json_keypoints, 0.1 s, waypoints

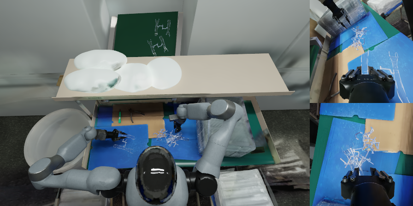R 416 -151 110, -5 12 -99, 99 15 -3, 36. L 372 236 127, 17 -75 -64, -85 21 -48, 21. Camera -85 -7 1368, 52 1 -85, -1 -100 -2
{"right": {"points": [421.8, -166.0, 229.3, 388.5, -155.6, 111.1, 443.9, -147.3, 109.6]}, "left": {"points": [351.5, 326.4, 203.2, 354.6, 240.3, 117.2, 389.6, 231.8, 136.8]}}

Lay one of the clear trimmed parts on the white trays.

{"right": {"points": [416.5, -177.1, 240.3, 391.8, -191.5, 120.4, 440.1, -161.3, 120.3]}, "left": {"points": [351.5, 328.3, 167.3, 363.5, 240.0, 86.3, 380.7, 236.0, 95.7]}}
